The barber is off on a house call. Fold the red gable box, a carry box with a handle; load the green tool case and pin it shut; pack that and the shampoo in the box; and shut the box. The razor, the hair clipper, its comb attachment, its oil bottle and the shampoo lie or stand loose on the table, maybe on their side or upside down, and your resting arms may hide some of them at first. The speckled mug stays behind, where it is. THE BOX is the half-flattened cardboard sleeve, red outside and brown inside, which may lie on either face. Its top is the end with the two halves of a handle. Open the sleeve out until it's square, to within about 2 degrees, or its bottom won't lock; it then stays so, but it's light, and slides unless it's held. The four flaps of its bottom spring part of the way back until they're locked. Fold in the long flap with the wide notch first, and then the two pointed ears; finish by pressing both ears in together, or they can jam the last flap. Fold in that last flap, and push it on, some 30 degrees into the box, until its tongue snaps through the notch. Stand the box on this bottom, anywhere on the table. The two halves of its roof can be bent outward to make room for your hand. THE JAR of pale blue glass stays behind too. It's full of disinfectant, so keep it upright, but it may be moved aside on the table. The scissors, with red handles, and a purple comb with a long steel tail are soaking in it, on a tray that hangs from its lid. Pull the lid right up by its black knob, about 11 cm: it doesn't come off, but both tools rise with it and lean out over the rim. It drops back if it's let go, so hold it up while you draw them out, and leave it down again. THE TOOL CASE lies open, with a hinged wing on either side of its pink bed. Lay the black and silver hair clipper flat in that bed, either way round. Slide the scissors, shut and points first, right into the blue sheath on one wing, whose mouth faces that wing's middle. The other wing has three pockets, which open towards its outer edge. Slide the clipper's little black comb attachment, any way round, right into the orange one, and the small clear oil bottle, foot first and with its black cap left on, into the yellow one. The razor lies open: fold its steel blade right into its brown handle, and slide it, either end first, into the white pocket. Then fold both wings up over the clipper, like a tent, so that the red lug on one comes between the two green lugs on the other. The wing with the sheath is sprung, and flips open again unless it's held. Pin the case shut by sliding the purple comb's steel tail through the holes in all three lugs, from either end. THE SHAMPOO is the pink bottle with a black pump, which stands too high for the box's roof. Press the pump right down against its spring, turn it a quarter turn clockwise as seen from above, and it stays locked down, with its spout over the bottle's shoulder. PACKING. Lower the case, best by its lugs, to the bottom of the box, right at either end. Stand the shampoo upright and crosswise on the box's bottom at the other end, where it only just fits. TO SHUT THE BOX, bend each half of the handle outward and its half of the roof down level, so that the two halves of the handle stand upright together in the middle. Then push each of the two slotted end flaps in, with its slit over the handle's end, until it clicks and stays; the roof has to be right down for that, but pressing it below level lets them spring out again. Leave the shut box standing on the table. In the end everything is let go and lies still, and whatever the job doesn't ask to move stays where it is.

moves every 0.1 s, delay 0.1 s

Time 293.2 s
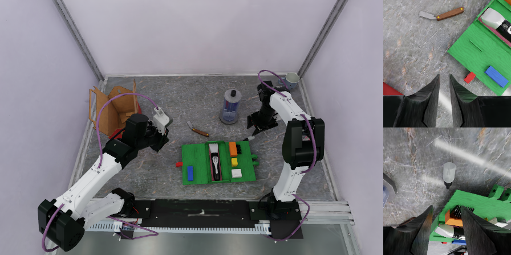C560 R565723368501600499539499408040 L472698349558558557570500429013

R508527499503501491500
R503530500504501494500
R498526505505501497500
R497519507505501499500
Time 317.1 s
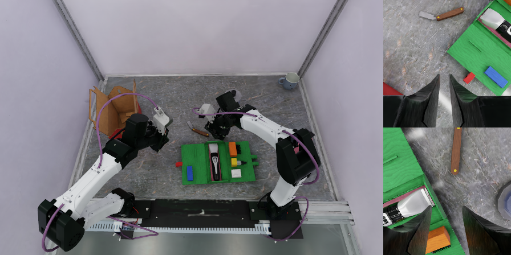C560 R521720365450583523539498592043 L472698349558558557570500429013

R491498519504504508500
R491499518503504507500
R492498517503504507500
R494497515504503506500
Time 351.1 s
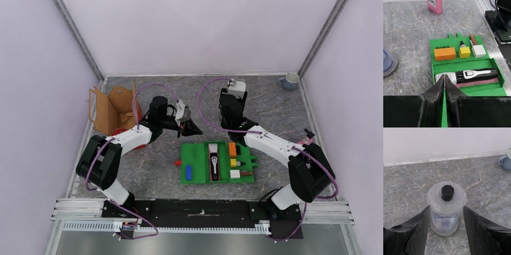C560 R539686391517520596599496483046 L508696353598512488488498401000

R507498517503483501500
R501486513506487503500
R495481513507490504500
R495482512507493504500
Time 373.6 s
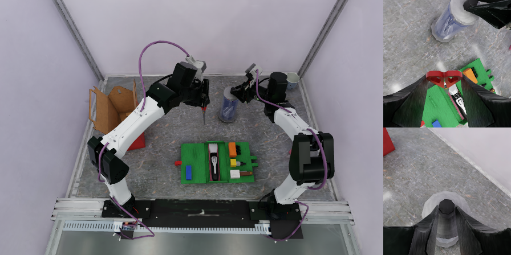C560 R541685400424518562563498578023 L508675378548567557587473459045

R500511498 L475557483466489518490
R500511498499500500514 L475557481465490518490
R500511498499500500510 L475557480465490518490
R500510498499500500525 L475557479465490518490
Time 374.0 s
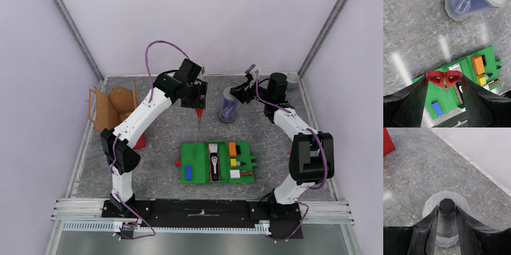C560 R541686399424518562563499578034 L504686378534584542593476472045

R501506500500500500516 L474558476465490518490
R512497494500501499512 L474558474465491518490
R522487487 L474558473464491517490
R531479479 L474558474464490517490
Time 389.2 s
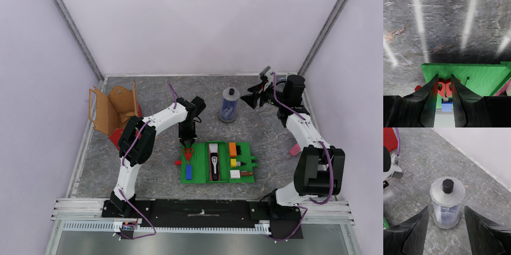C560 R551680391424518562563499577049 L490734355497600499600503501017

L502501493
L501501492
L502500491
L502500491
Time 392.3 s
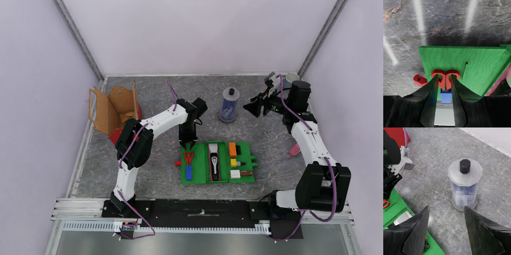C560 R554681377426527561566519572049 L491729351497600498600503502017

R508517465480504505500 L500466507
R508517461479504506500 L504465512508503497500
R508519458478504506500 L507465514512505495500
R507517464480503506500 L508467515512505495500
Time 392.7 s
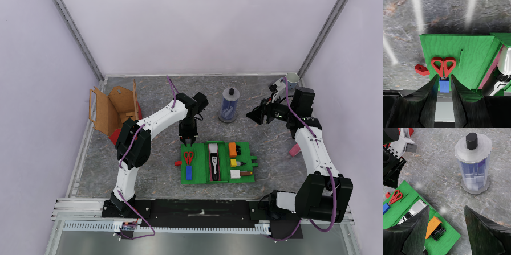C560 R556685368428535560569533564049 L492722352498600499600502501017

R506519460478503506500 L514462519517507493507
R505520457477503507500 L516460524521509492507
R504518461480503506500 L513466522520508493505
R505520458479503507500 L516465527523508492500
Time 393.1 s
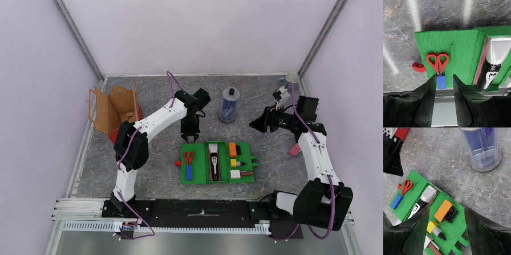C560 R559691358430543556571548552049 L495715354503600508600497495023

R504520457479502507500 L520464532525508491500
R504518462482502507500 L519467532524508491500
R503521459481502507500 L522465533526508490508
R502521456481501507500 L523463534527509489508
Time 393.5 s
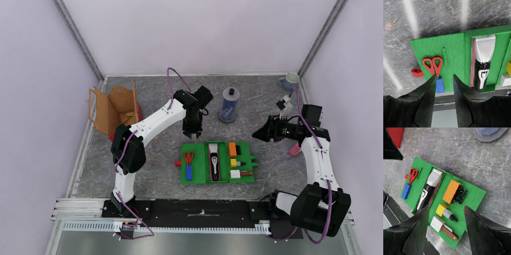C560 R562696349430550552571559539049 L499710358509597521599493488024

R502518460483501507500 L521465533526507490506
R502520458482501507500 L521466532526508490505
R501522457481501508500 L521469532526508491500
R500521460483501508500 L519473530524507492500
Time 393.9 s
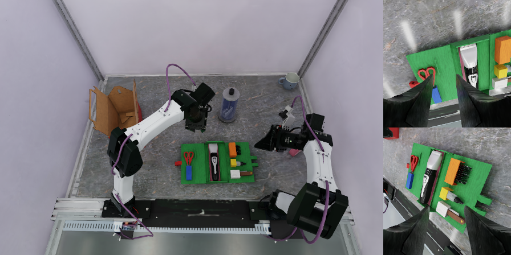C560 R564703339430555546570567526049 L505704363519592535597489479034

R501524459482501508500 L520472531525507491500
R501526459481501508500 L521471532526507490500
R501526460481501508500 L520469531526507490500
R500528464483501507500 L523464534528508489508
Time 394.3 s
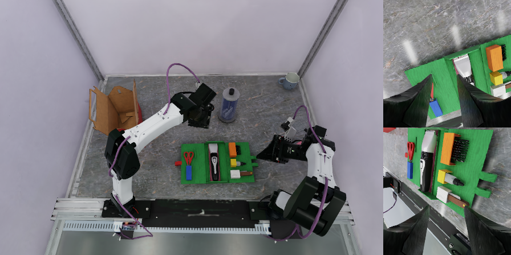C560 R566711329429558540566574511049 L509702367526585546595487470034

R499528469487500505500 L527460536531509487508
R499525477491499503500 L529459538533509486509
R499523484494498502500 L531458539534510485500
R499521492497498501500 L532455540535510485506
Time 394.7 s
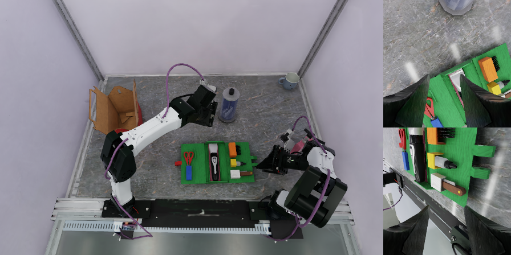C560 R566719322427559534563577502049 L515698372537573557590487458045

R500522495 L533453540536510484500
R500515496 L533452538537510483500
R500509497 L533451537537510483500
R501503498 L526452530530507484500
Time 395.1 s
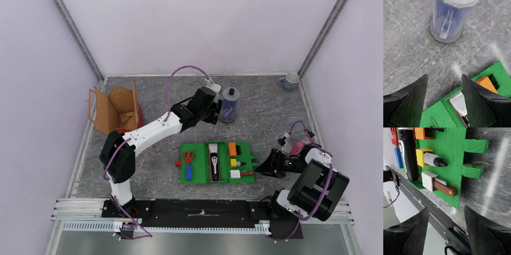C560 R566724322427559533564577503049 L522697380548556567584491447048

R500501497 L525451528529507484500
R499500495 L523455525527507485500
R498500495 L521463523526507487500
R498500495498500502500 L517468520521505489500
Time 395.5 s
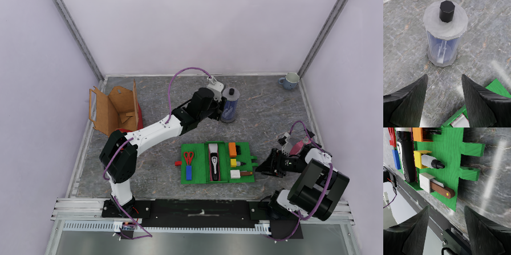C560 R567725322427559534564577504049 L527691384558539572579494440048

R497500495497500502500 L515472520519504490500
R497499495498500502500 L513477519517504491500
R498499496 L512482518516503492500
R499499497 L511485517516503492500
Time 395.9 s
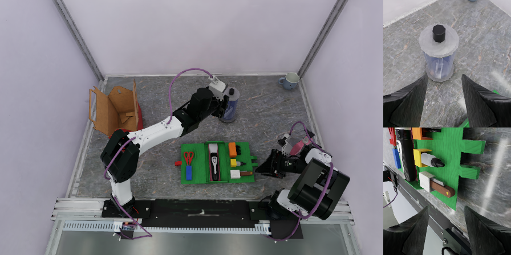C560 R566725321426559533563577503049 L531687386563529572576496435048

R499499499 L510485517516503492500
L509484518516503492500
L507482515514502492500
L504481514512501493500
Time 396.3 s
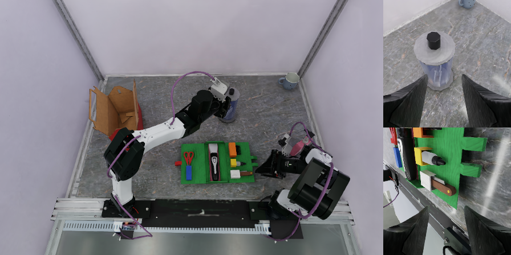C560 R566725321426559533563578502049 L535688388567522571573498432048

L501482512510500494500
L499483512509499495500
L498485512508499495500
L498486512508499495500
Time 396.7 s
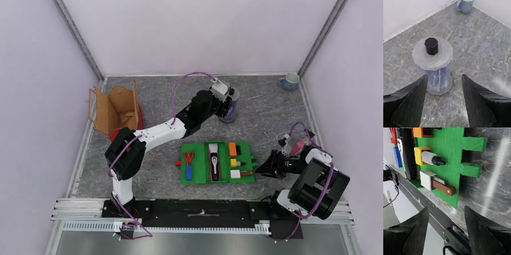C560 R566725321426559533563578502049 L535686388568519571573499431048

L498487511507499495500
L500489508506499496500
L502491504504499497500
L502492501503500497500
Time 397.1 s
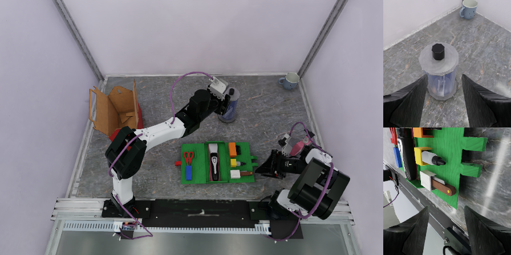C560 R566725321426559533563578502049 L534685391567514573573500432048

L501494500
L501497499
hold
hold
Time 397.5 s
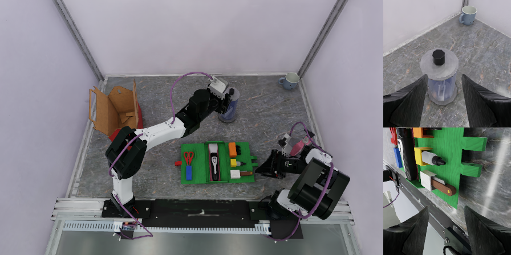C560 R566725321426559533563578502049 L535683391568511573573500432048

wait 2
R494505501 L504505508499499501500
R488509501500499500500 L508508517499498501500
R483513502 L513511525499497501500
R482514505501498500500 L516509530500496500500
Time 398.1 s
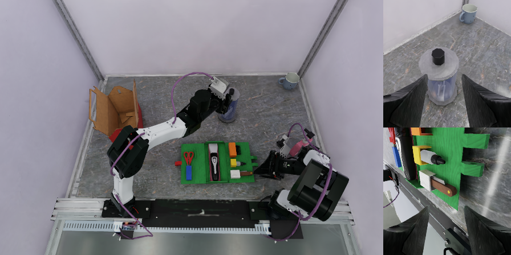C560 R563727319426559530563578501049 L537687393567513573573500432048

R482514508 L513503528500497499500
R482514510503500500500 L509498524501497499500
R485503511504501499500 L507496520501497499500
R488492513505502498500 L507497518
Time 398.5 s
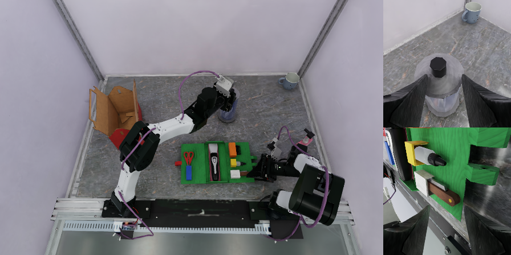C560 R556732318425561527563577502049 L542690400567512573574500433048

R491475514505503495500 L505497513
R491465510504502492500 L502497510
R486460507501502488500 L499497507
R483457506499503485500 L499497506
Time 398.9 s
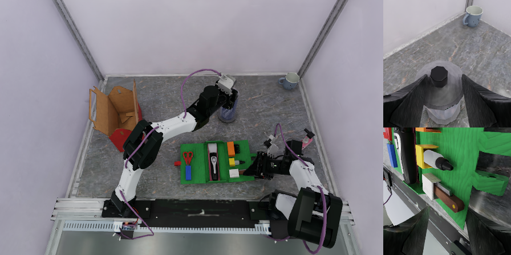C560 R553724320430564531569572508049 L543690402567511574574500433048

R478462504498504482500 L499497506
R476467504497507479500 L499497506
R475475505497510475500 L498497505
R474479509498512473500 L498497504
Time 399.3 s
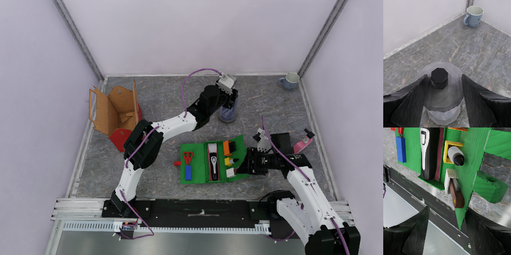C560 R543713317440575526580558516049 L543690403566512574575501434048

R473484514502514471500 L498498502
R472489518504516471500
R470494520507516472500
R468496520509515475500
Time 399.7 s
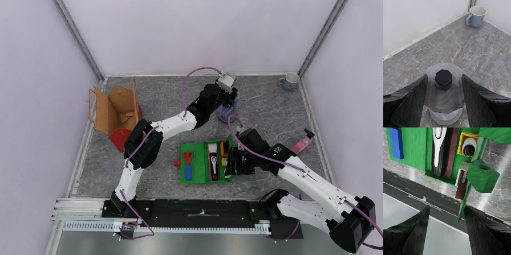C560 R531711315463590522593534514049 L543690403565512575575501434048

R472497521510513480500 L501499499500500499486
R476498520510511484500 L501499499500501499486
R480500519510510486500 L501499499500501500472
R481501517510508487500 L501499499500501500482
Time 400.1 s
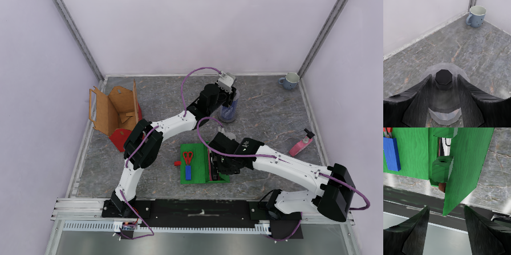C560 R522713316483595526598515510049 L543690403565512575576501434030

R485499515509506491500 L501499499500501500471
R492497515508505495500 L501499499500501500478
R495494515508504498500 L501499499500500500478
R495494514508503500500 L501499499500500500478
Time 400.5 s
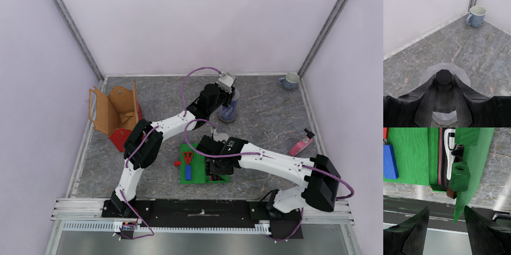C560 R520714317491596527599508507049 L543690403565512575576501434023

R495494514507502500500
R495482513507502500500
R495473512506502500500
R496468509505501500500
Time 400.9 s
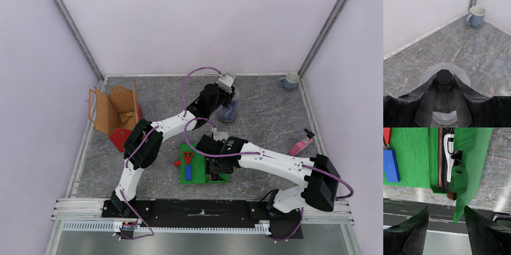C560 R518710319490595531599508506049 L543690403565512575576501434023

R501478504503501498500
R505485501501500497500
R507488500501500496500
R505487501501500497500
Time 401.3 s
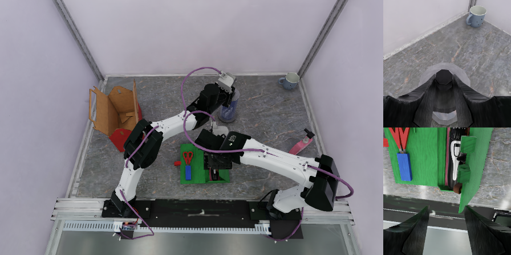C560 R518704320490594532599509506049 L543690403565513575576501435023

R503487502
R503489502
R503490502
R503490502
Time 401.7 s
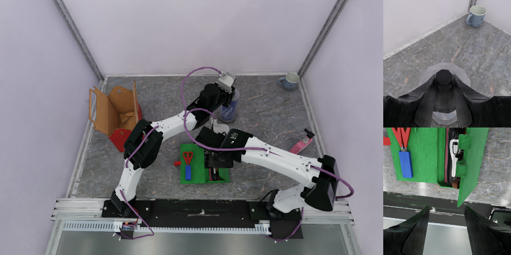C560 R518700319490594532599509506049 L543690403565513575576500435023

R502490502
R502492502
R502496502
R501498503
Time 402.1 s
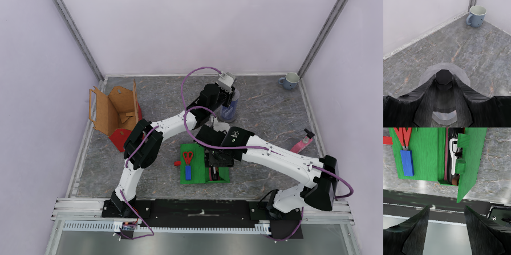C560 R518698319490594532599508506049 L543690403565513575576500435023

R501499503
R500499503
R500499503
R500499503
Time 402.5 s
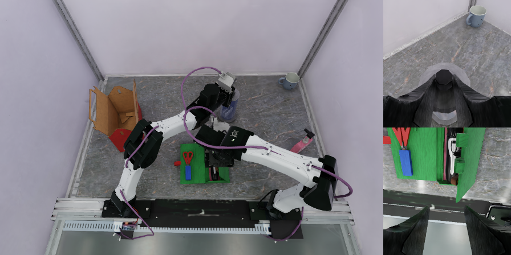C560 R519698320491594532600507506049 L543690403565513575576500435023

R500499502
hold
hold
hold
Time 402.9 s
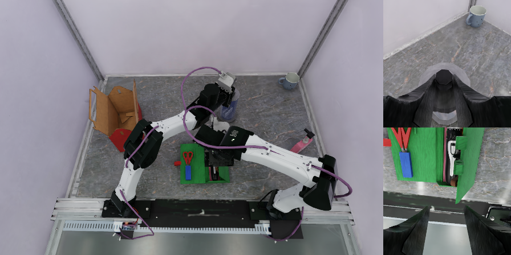C560 R519697320492594534600507506049 L543690403565513575576500435023

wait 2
R513497507503500502500 L500493501500503499490
R525494514506500504500 L500487500500505499490
R536491520509500506500 L500482500500507500490
R542488526512500508500 L501477499501508499490
R539487529514499509500 L501471499502509499490
